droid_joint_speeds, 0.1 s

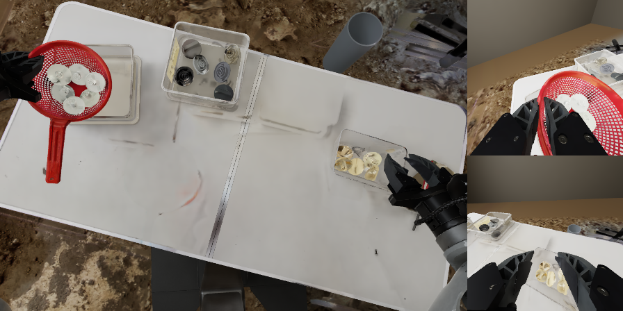R joints -117 -85 131 -129 0 49 47, 346 -359 205, 80 12 -58, 8 -99 -9, 42. L joints 73 -56 -98 -82 6 36 -52, 564 364 199, 73 -28 -63, -45 -88 -13, 5. Camera 295 -2 718, 13 -5 -99, -2 -100 5

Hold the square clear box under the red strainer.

[0.26, -0.22, 0.30, 0.54, 0.07, -0.01, -0.26, 0.48, -0.26, -0.04, 0.17, 0.30, 0.41, -0.35, 0.64, 1.00]
